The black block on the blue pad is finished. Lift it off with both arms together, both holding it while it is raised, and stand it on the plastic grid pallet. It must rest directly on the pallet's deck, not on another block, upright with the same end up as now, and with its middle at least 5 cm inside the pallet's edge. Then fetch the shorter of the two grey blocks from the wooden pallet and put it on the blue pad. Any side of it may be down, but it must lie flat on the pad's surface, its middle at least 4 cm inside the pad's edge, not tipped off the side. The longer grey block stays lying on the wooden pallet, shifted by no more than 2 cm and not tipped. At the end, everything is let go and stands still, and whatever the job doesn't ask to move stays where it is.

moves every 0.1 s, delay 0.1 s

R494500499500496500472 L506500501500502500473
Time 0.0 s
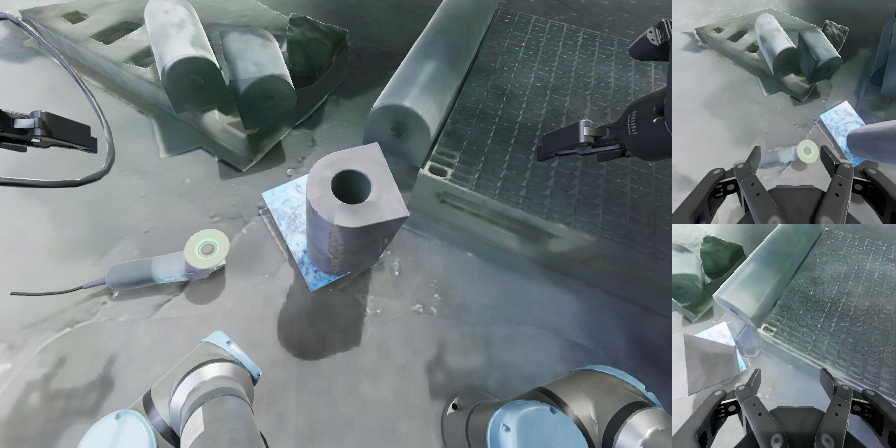C561 R588586328499588547600501501088 L407581324497586551600503502087

R489500498501493500472 L512500502500504500473
R484500497501490500474 L517500503501506500474
R489499497501493501491 L513500502501504500491
R488499497501492501500 L513501502501504500500
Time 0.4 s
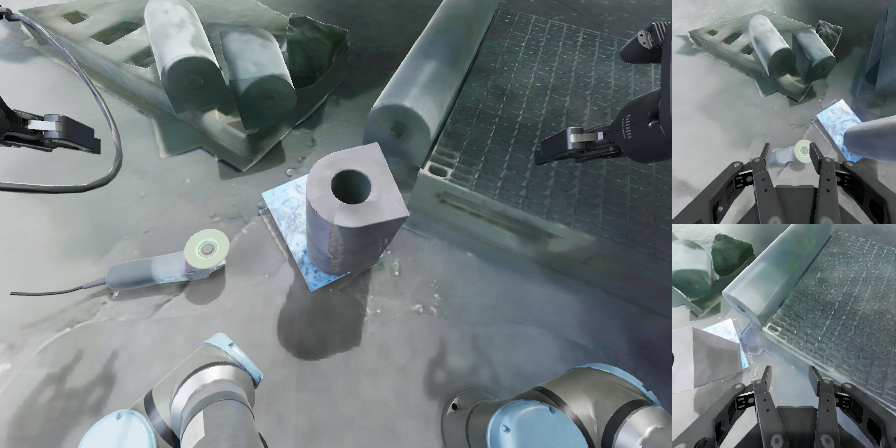C561 R584586327494588547599501510060 L412581325499586552600503497061

R487499497501491501500 L514501502500504500500
R484500497502489500500 L517501503500505500500
R484500497502489500500 L517500503500506500500
R484500497502490500500 L517500503501506500500
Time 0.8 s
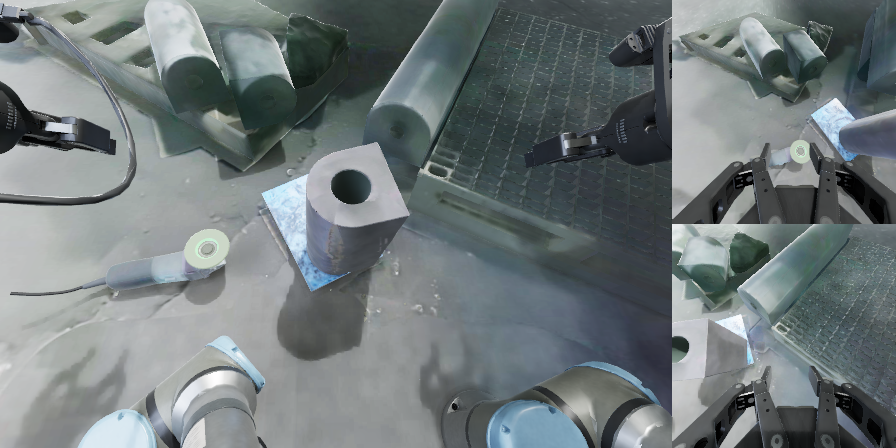C561 R579586326488587547598501522060 L417581325502585552600503491061

R485499497501491501500 L516500503501506501500
R486499497501491501500 L517500503501505500500
R487499497501491501500 L517500503500505501500
R487500497501492500500 L516501503500505500500
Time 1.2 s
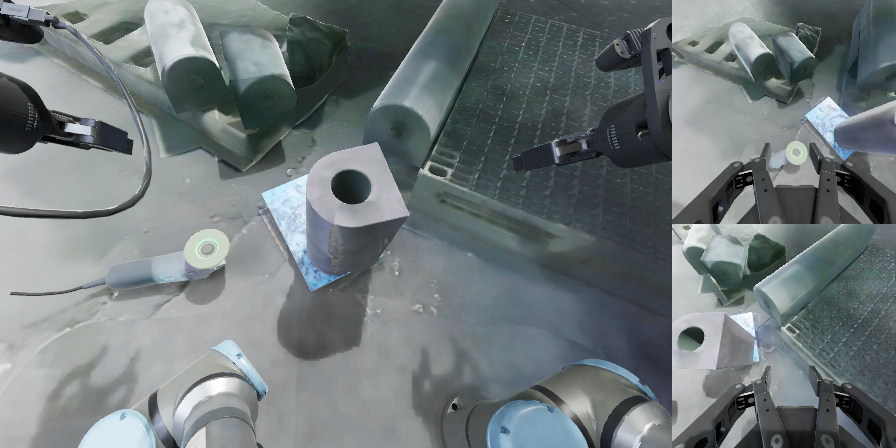C561 R574586325482586547594502533060 L423581326505585552599503485061

R487500497501492500500 L516501503500505500500
R487500497501492500500 L516501503501505500500
R487499497501491500500 L517501503501506500500
R487499497501492500500 L517501503501506500500
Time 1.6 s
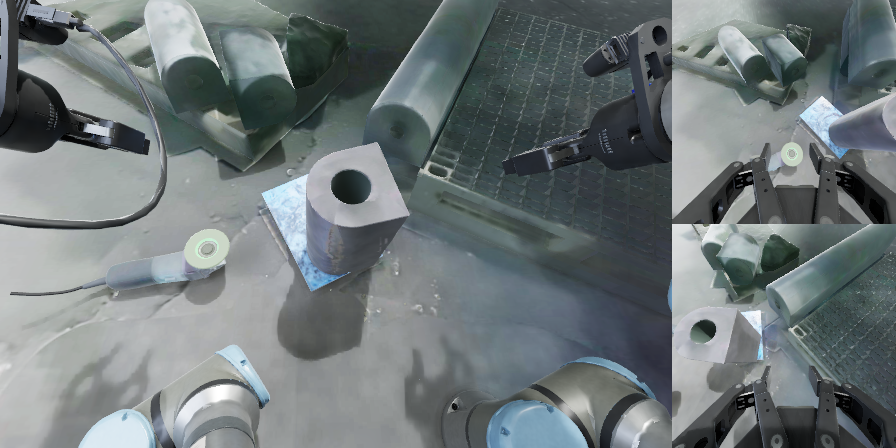C561 R569586325478586546591501542060 L429581327508585553598504478061

R487499497501492501500 L517500503500506500500
R491500498501494501500 L512500503500504500500
R491500498501494501500 L512500503500504500500
R491500498501494500500 L512499503501504500500
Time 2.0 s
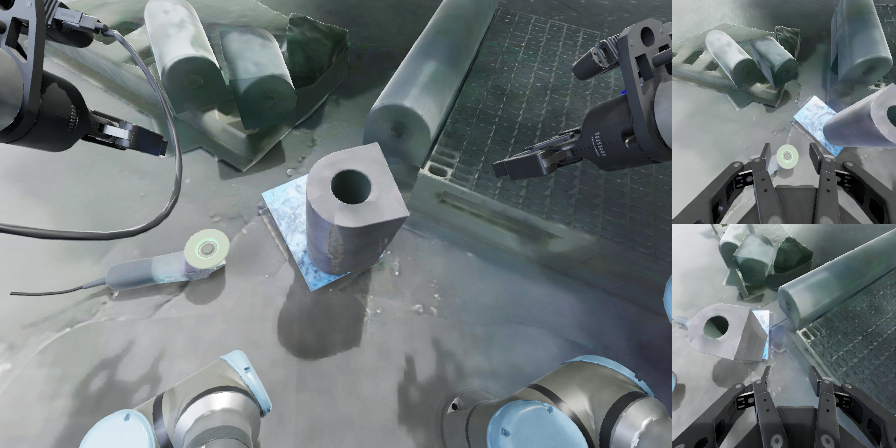C561 R565586324473585545587502549060 L433581327511585552596504473061

R487499497501492500500 L517500503501505500500
R487500497501491500500 L517500503501505500500
R487500497501491500500 L518501503500505500500
R491500499501494500500 L512501502500504500500
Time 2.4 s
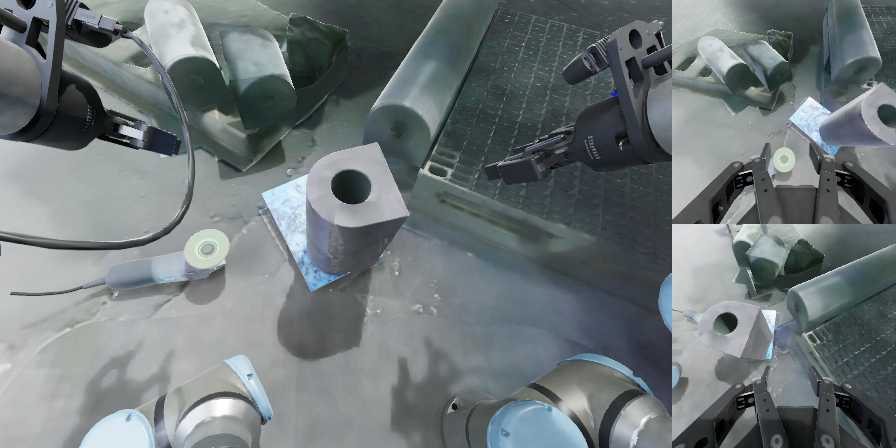C561 R561586323469585543582501558060 L440581328515584552594504467061

R490500498501494500500 L511500502500504501500
R490500498501494501500 L512499503501504501500
R487500497501492501500 L517500503501506501500
R487500498501492500500 L517500503501505500500
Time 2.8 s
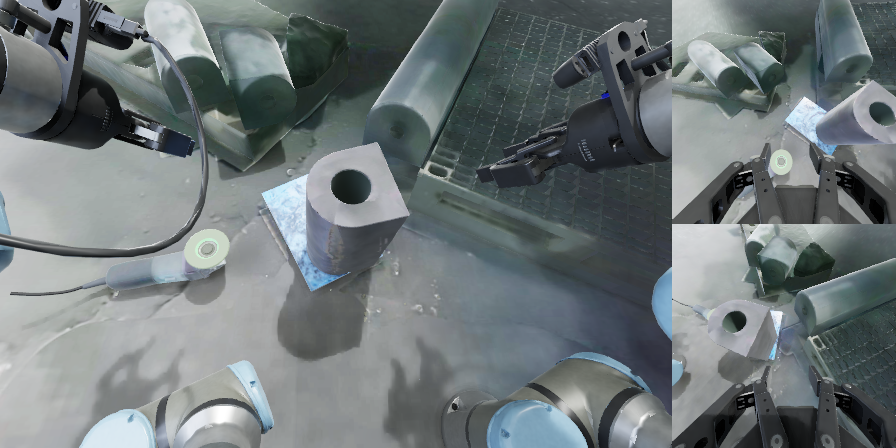C561 R558586322465584541577501564060 L444581329517584552592505462061

R487500498501491500500 L517501503500506500500
R491500498500494500500 L512501503500504500500
R491499498500494501500 L511500503500504500500
R490499498501494500500 L513499502501504500500
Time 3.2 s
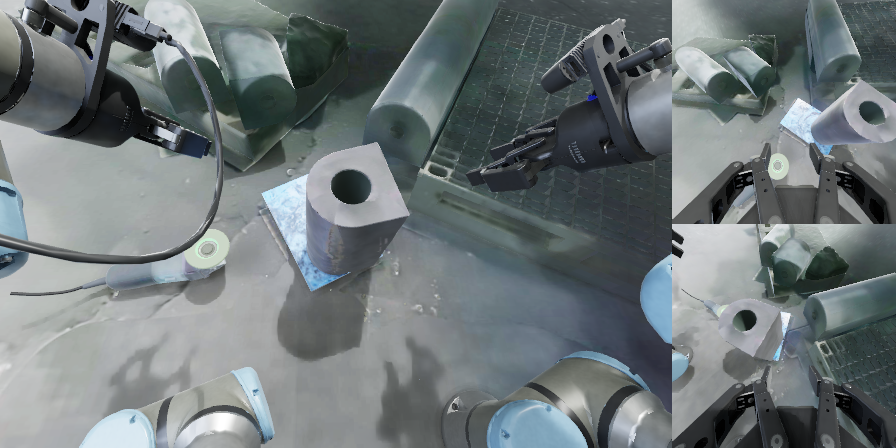C561 R554586322462584538571501570060 L449581329519584551590505457061

R487499497501491500500 L517500503501505500500
R486499497501491500500 L518499503501506500500
R487499497501492501500 L517501503500505500500
R491499499501495501500 L512500502500504500500
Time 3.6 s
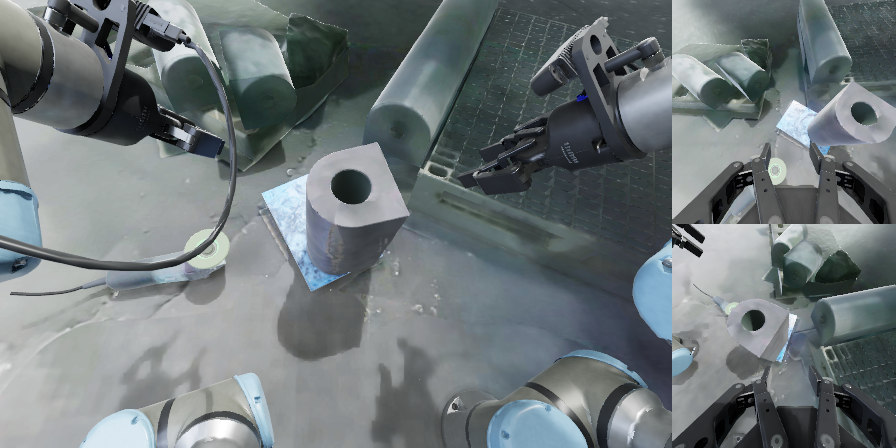C561 R549586321457583535564500577060 L455582330523584550587506451061

R491499499501494501500 L512499502500504500500
R490500498501493500500 L512499503501504500500
R487499497501492500500 L517500503501506500500
R487498497501492500500 L517500503501505500500
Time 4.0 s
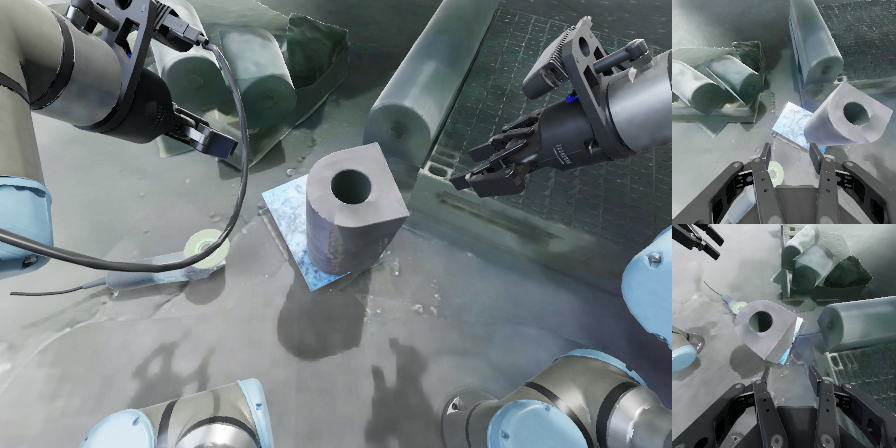C561 R546586320454583533557499582060 L460581330525583550584506447061

R487498498501492500500 L518501503500506500500
R491499498501494500500 L512500503500504500500
R491499498501494501500 L511499503501504501500
R490499498501493501500 L513499502501504500500
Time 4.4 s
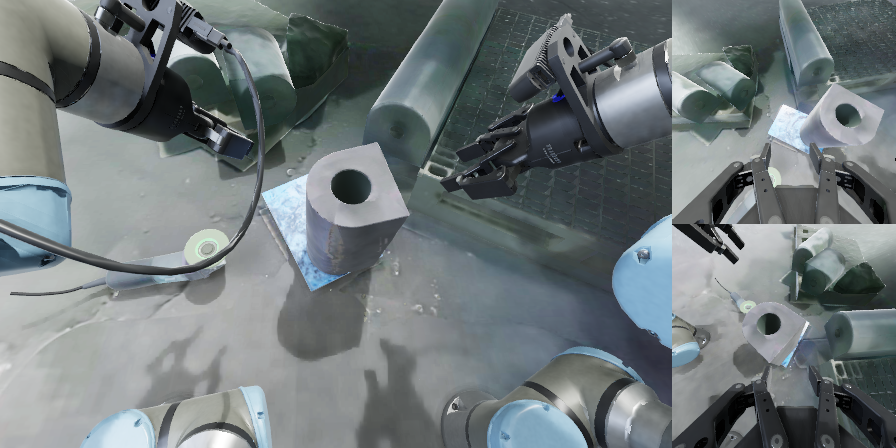C561 R542586320452582530551498586060 L464582331528583548581506442061

R487500497501491501500 L517499503501505500500
R487500497501492500500 L517499503500505500500
R487499497501492500500 L517499503501506501500
R491498499501494500500 L512499502501504501500
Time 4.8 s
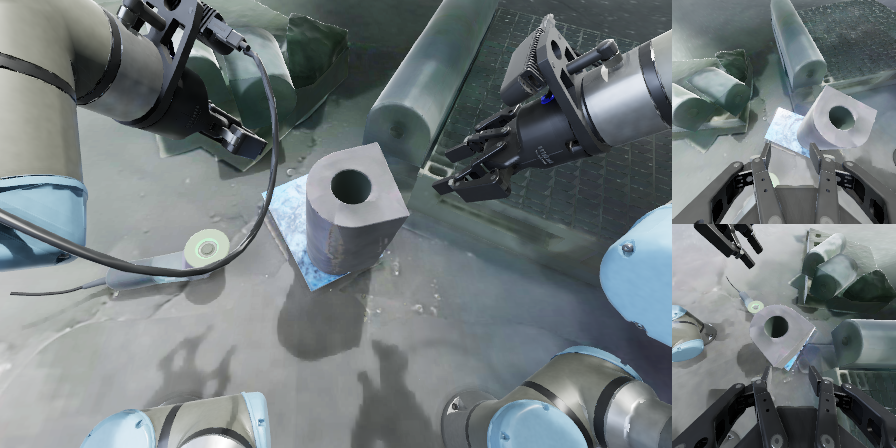C561 R538586319449582525542498591060 L470582332531583547577507437061

R491499498501494500500 L512500502501504500500
R490499498501494501500 L513500503500504500500
R487499497501492501500 L517500503500505500500
R487499498501491501500 L517499503501506500500
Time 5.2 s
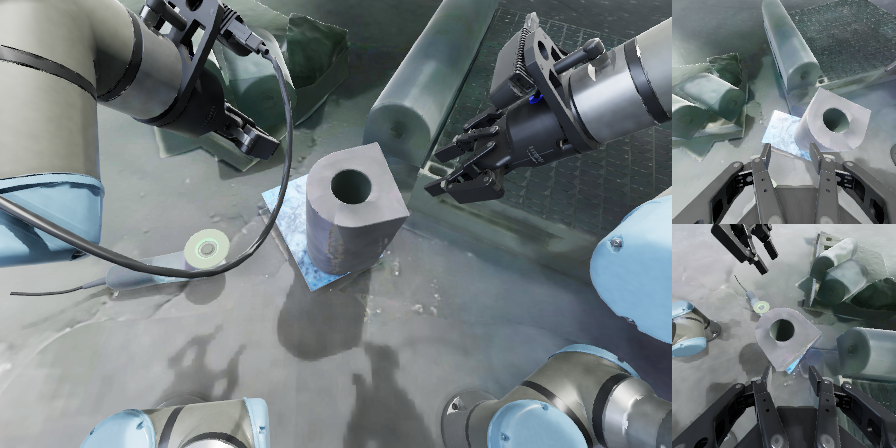C561 R534586318446581522534497594060 L475582332533583545574508433061

R487499497501491500500 L517500503501506500500
R491499498501494500500 L512499502501504500500
R490499498501494500500 L512499502500504500500
R490499498501494500500 L513499502500504500500
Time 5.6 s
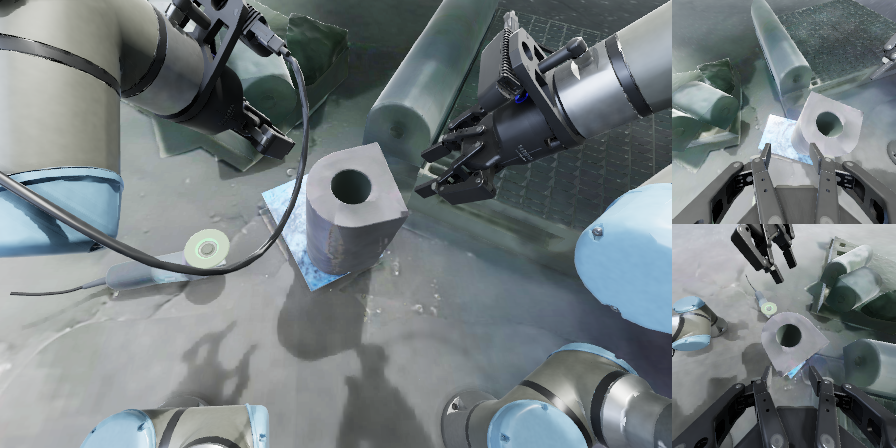C561 R531586317444581518526496596060 L480582333535583544570508429061

R487499497501492500500 L517500503500506500500
R487499497501492501500 L518500503501505500500
R487499497501491501500 L517500503501505500500
R491499498501494501500 L513499502501504500500
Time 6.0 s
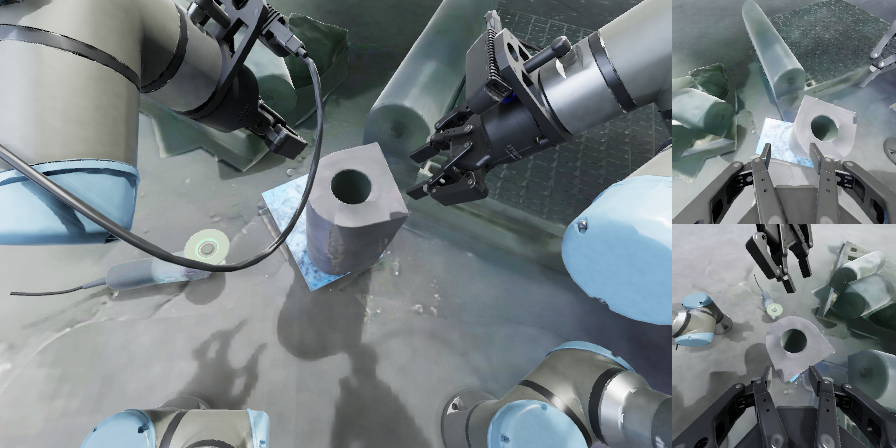C561 R526586317442581514516495599060 L486582333538582542565508425061

R491499498501494500500 L511501503500504501500
R490500497501494500500 L513502503501505500500
R486500497501491500500 L516504504501506500500
R487500497501491501500 L516504504501506500500
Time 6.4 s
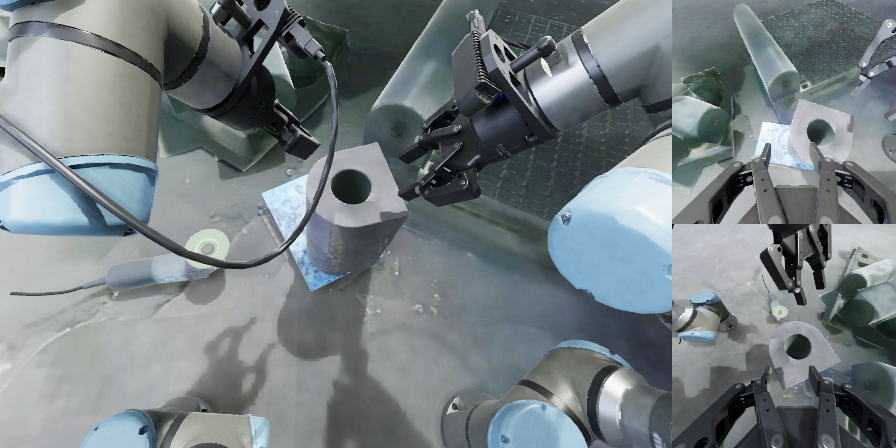C561 R523586316441580510508494599060 L490583334540582541561509421061

R487500497501491501500 L516506503500506501500
R487503497501491501500 L515507504501506500500
R487505497501491500500 L514508504501506500500
R487508497501490500500 L513510504501506500500
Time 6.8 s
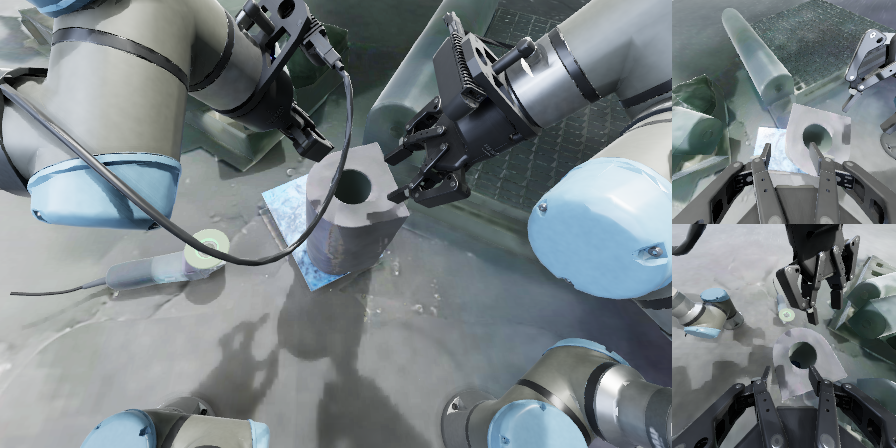C561 R518587315440580504497493600060 L495585335543582538555510417061

R487508496502490500500 L513511504500506500500
R489506497501492501500 L510509503500504500500
R491507498501494501500 L508509503500503500500
R493509499500494500500 L506508502500503500500
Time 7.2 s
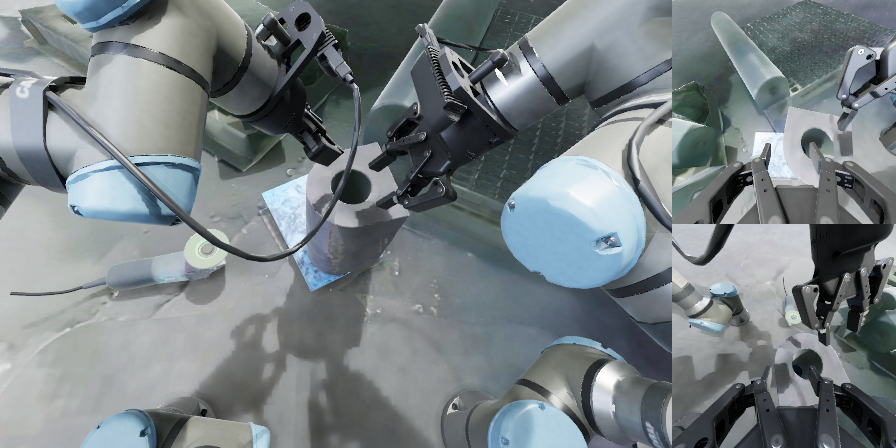C561 R514589314439579499487492599060 L499588336545582536551510414061

R494511499501494500500 L505509502500503500500
R494510498501494500500 L505508502500503500500
R494509498501495501500 L504508502
R494508498500495500500 L504507502501502500500
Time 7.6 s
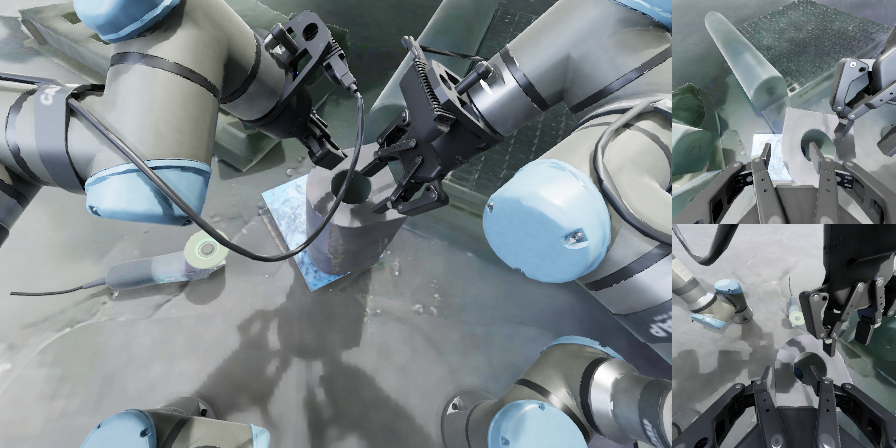C561 R512593314440580496480490598060 L501591337546582535548510413061

R495508499500496500500 L504506501500502500500
R496506499500496500500 L503506501
R497504499 L503504501500502500500
R497504499 L502503501
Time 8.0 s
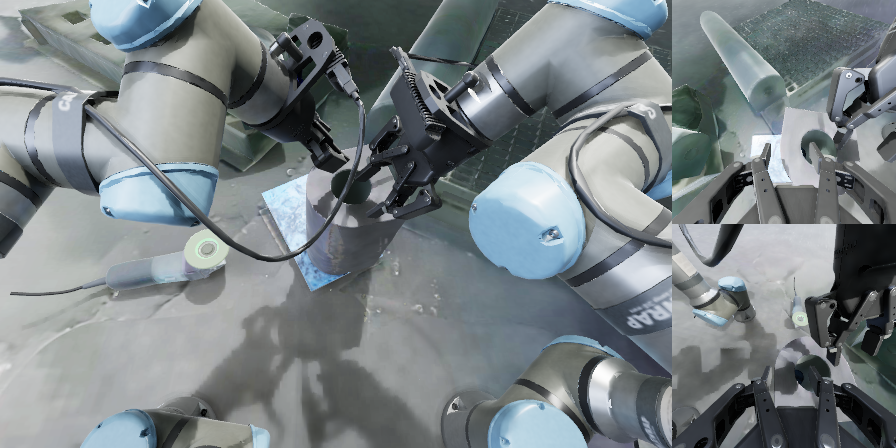C561 R511595313440579493476490596060 L501593337546582534546511412061

R498505499501498500500 L503504501
R497505499 L502505501500501500500
R498505499501497500500 L502505501
R498504500 L502504501
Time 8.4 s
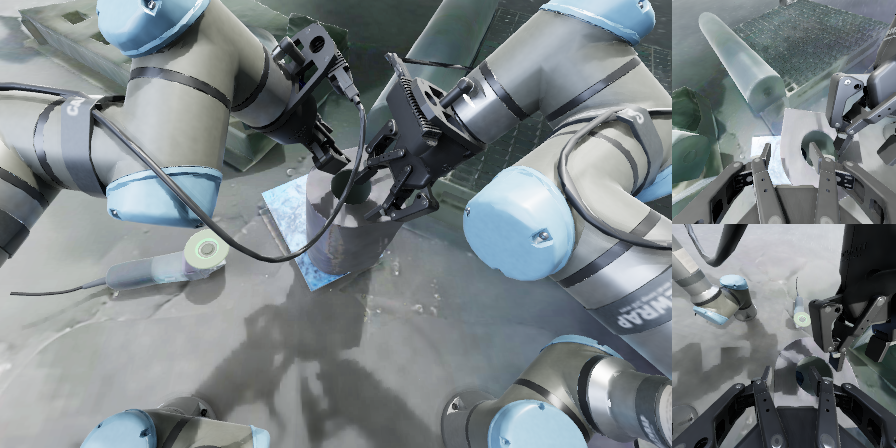C561 R510597313440579492474489596060 L502594338547582534545511411061

R498504500 L502504501500501500500
R498504500500499500500 L502503501
R498503500 L501503500
R499503499500498500500 L501503501500501500500
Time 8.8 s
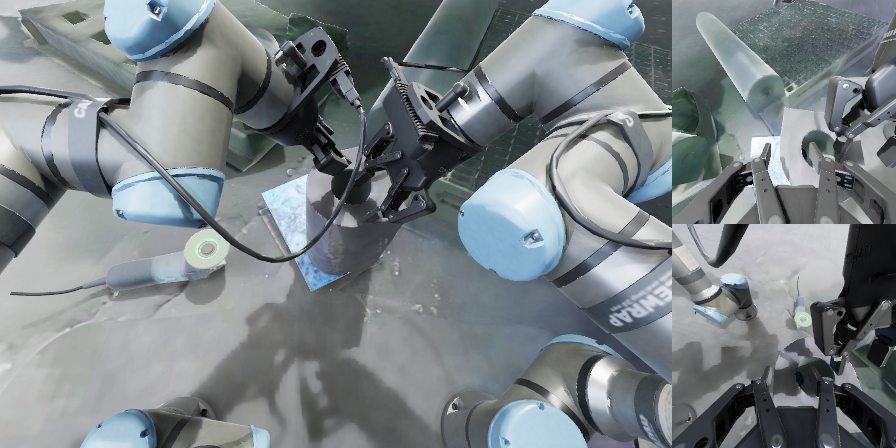C561 R510598313440580491472489595060 L503595338547582534544511411061

R499503499 L501503500
R499503499 L502503501
R498503500500499500500 L501503500
R498503500 L501503501500501500500
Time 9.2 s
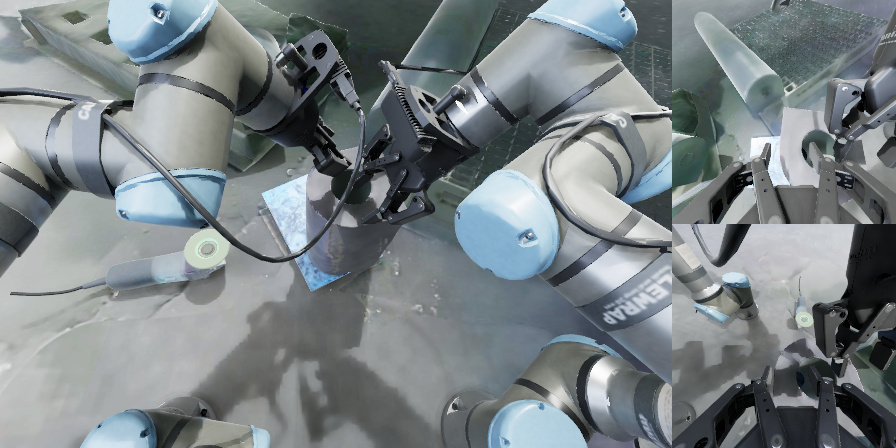C561 R509599313440579491471489595060 L503596338547582533543511411061

R498503499500498500500 L501503500
R499503499 L502502501
R498503499 L501502501
R498503500500498500500 L501503501500501500500
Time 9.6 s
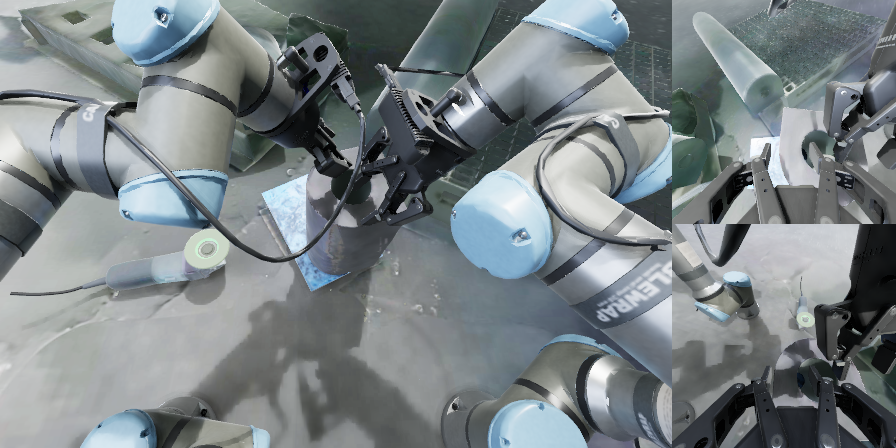C561 R509600313440580490470489595060 L503597338547582533543511410061

R498502500 L501502500
hold
hold
hold
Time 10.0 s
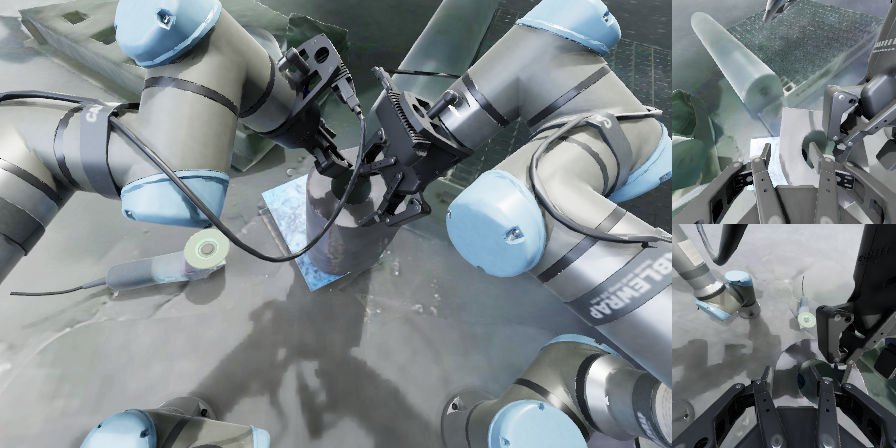C561 R509600313440580489468489594060 L503597338547582532542511410061

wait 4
R501501500 L501501500
R501502500 L501502500
R501503499 L501503501
R500503499 L501503501
R500503499 L501503501
R500502499 L501502500
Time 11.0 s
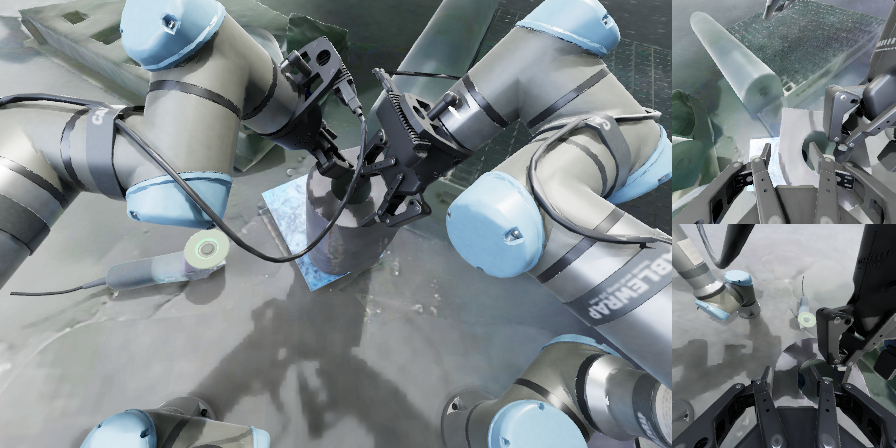C561 R509601313440580489468489594060 L504598338548582532542511410061

R501503499 L501502500
R501503499 L501502500
R501503499 L501503500
R501503499 L501503500
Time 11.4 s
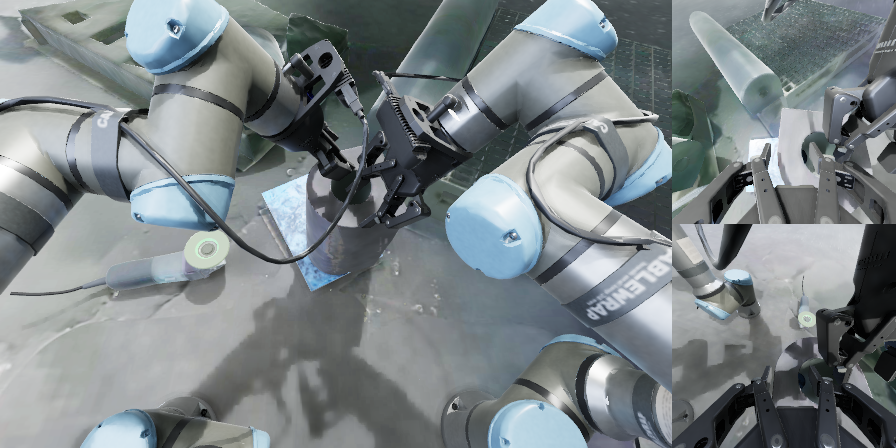C561 R509602313440580489468490594060 L504599338548582532542511410061

R501503499 L501503500
R501503500 L501503501
R501503500 L501503501
R501502500 L501503501
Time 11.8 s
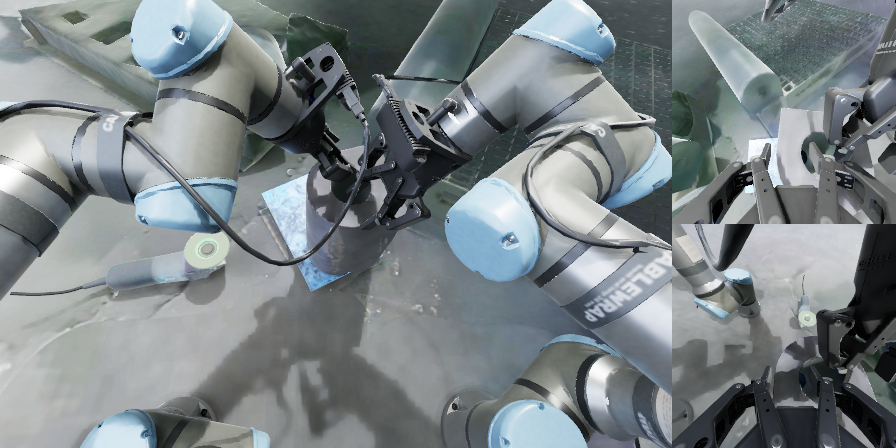C561 R509603313440580489468489594060 L505600339548582532542511410061

R500503499 L501502500
R500503499 L501502500
R500504499 L501502500
R501503499 L501503501500501500500
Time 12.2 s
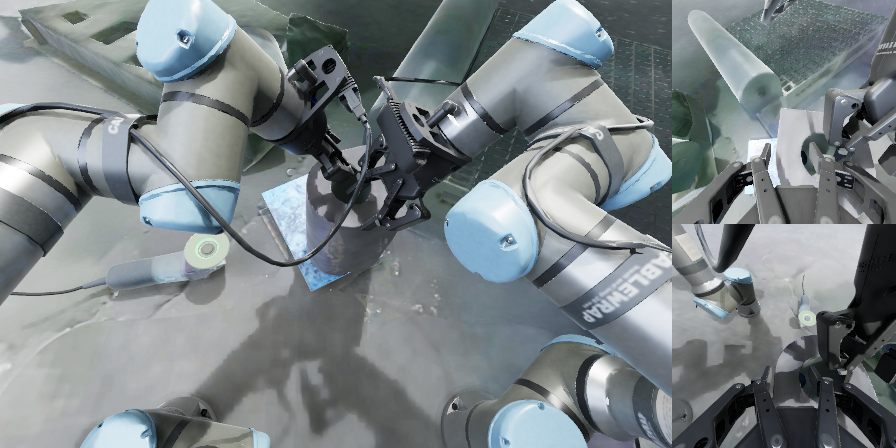C561 R509604313440580489468489594060 L506601338548582532542511410061

R501502499 L500502501
R500502499 L500502500
R500503500 L499502500
R500503500 L499503500
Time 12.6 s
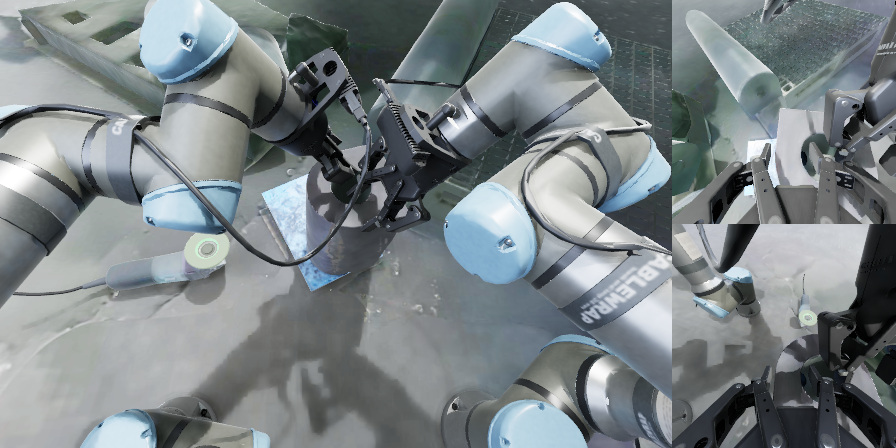C561 R509604313440579489468489594060 L506602338548582532541511409061

R500504500 L499502501
R500504500 L499503501
R500504500 L499503501
R500504500 L499503501
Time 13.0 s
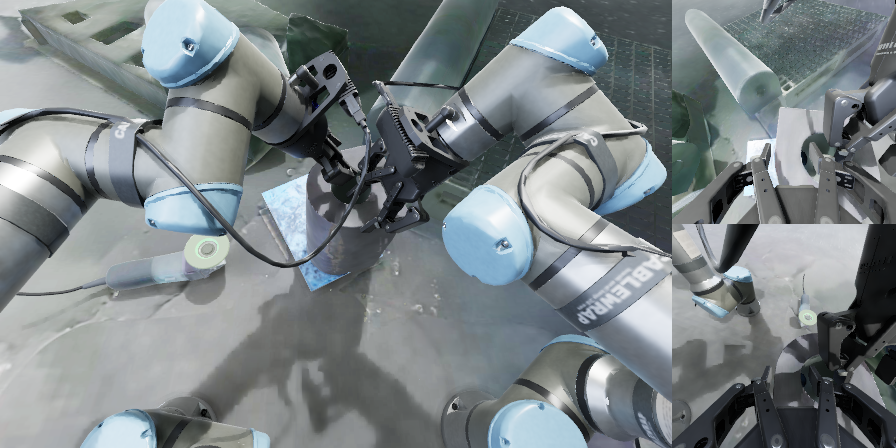C561 R509605313440579489468489594060 L506603339548582532541511409061

R500504500 L499502501
R500504500 L499502501
R500503500 L499503501
R500504500 L499503501
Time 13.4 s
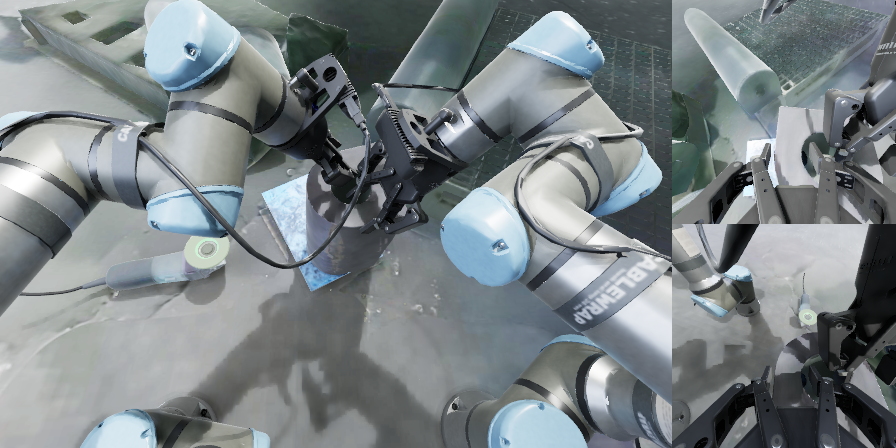C561 R509606313440579489468489594060 L506604339548582532541511409061

R500504500 L499503501
R500504500 L499503500
R500504500 L499503501
R500504500 L499503501
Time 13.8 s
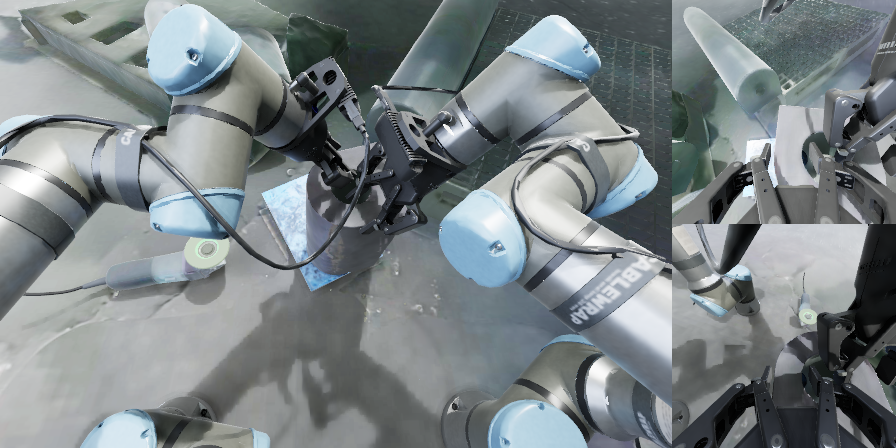C561 R509607313440579489468489594060 L506605339548582532541511409061

R500504500 L499502501
R500504500 L499503500
R500504500 L499503501
R500504500 L499503501
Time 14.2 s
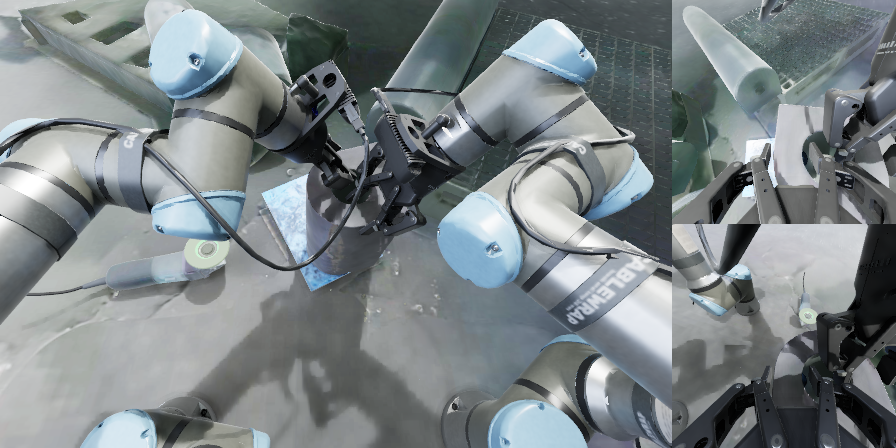C561 R509608313440579489468489594060 L506606339548582532541511409061

R500504500 L499502501
R500504500 L498502501
R500504500 L498502501
R500504500 L499503501
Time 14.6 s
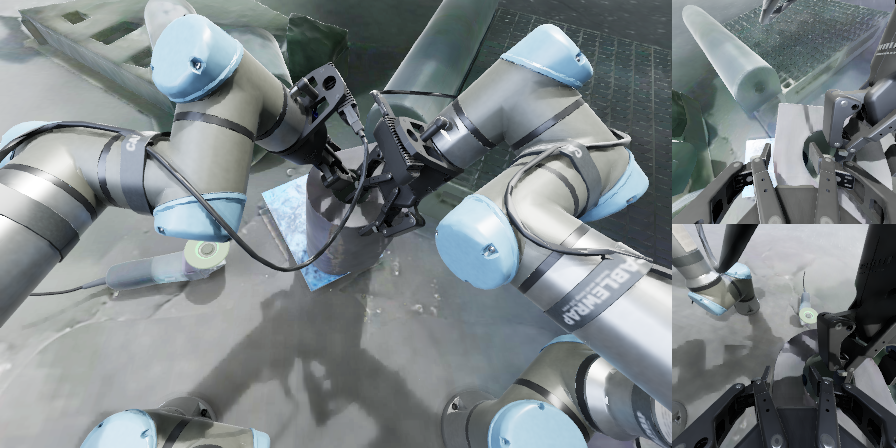C561 R509609313440579489468489594060 L505606339548582532541511409061

R500504500 L499503500
R500504500 L499503501
R500504500 L499503500
R500503500
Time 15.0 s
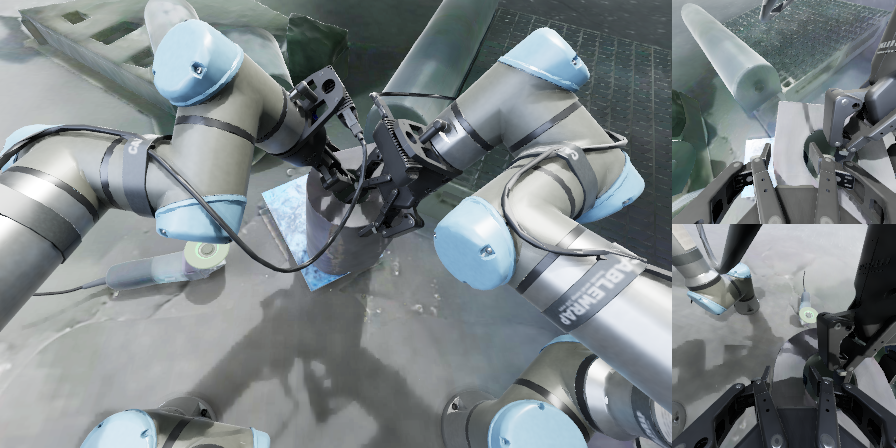C561 R509610313440579489468489594060 L505608339548582532541511409061

hold
hold
hold
R500501499500499500460 L499499501500500500460
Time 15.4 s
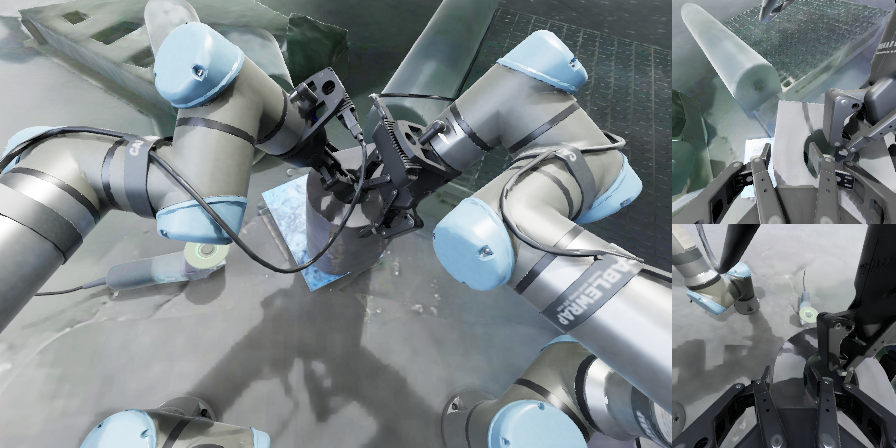C561 R509610313440580489468489594060 L505608339548582532541511409061

R500500499500499500460 L500499501500500500460
R500500500500499500460 L500499500500500500460
R501500500500500500460 L501500500500500500460
R501500500500500500460 L500500500500500500460
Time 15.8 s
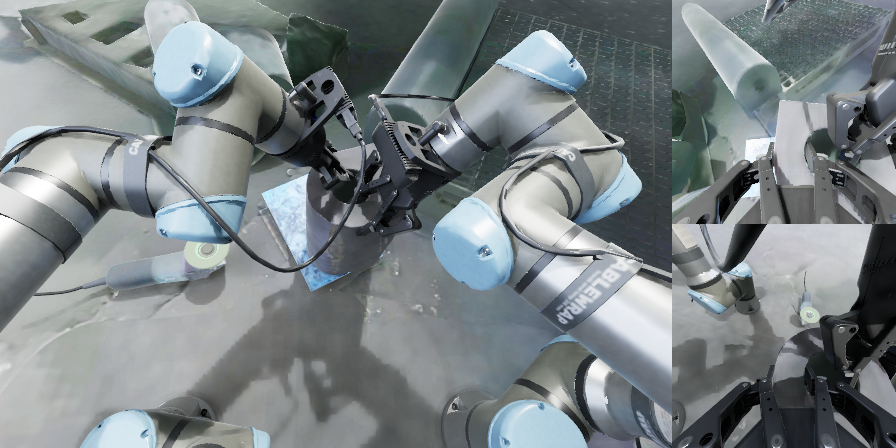C561 R509611313440579488467489594048 L505608339548582532541511410048

R501500500500501500460 L500500500500500500460
hold
hold
hold
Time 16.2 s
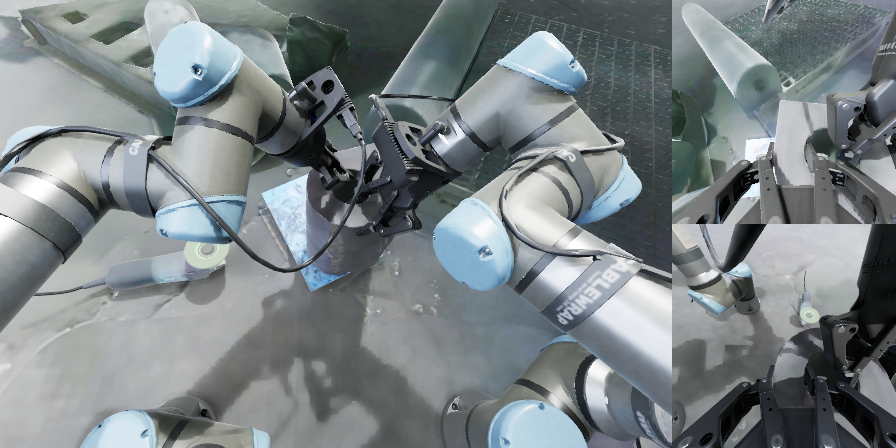C561 R509611313440579488467489594049 L505608339548582532541511410048

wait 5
R500499500 L501499500
R499498500 L501498500
R499497500 L501497501
R498496500 L501496501
R499496500 L501496501
R498496500 L501496501
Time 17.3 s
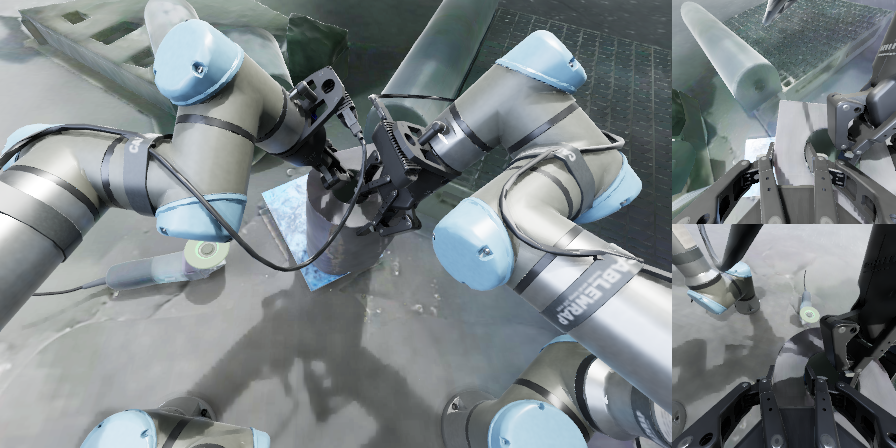C561 R509611313441580488468490594049 L505608339548582531541511410048

R498497500 L501496501
R498497500 L501496501
R498496500 L501496501
R499496500 L502497501
R499496500 L502497501
R499497500 L501497501
R498496500 L501496501
R498496500 L501496501
R498495500 L500496502
R498495500 L500496502
R498495500 L500496502
R498495500 L500496502
R498495500 L500496502
R498495500 L500496502
R498495500 L500496502
R498495500 L500496502
R498495500 L500496502
R498495500 L500496502
R498495500 L500496502
R498495500 L500495501
R498495500 L500495501
R497494500 L500495501
R497493500 L500494501
R498492500 L500492501
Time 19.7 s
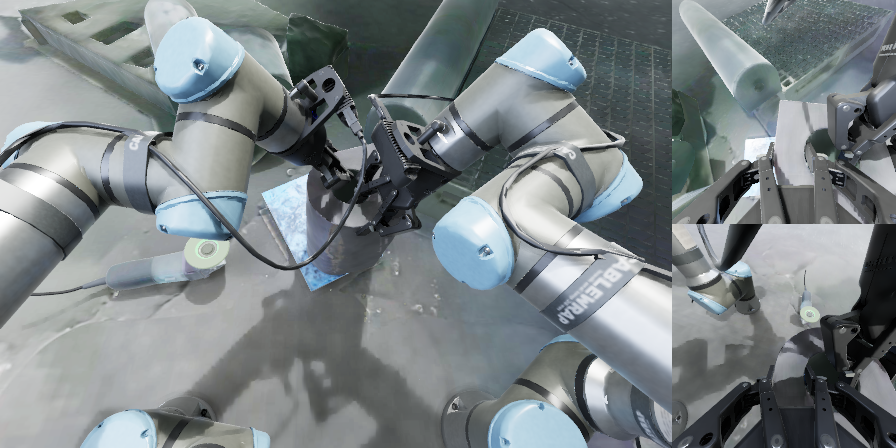C561 R509610313441580488468490594048 L505608339548582531541510409048

R498490500 L501490501
R498487500 L501488501
R498485500 L501485501
R498484500 L501484501
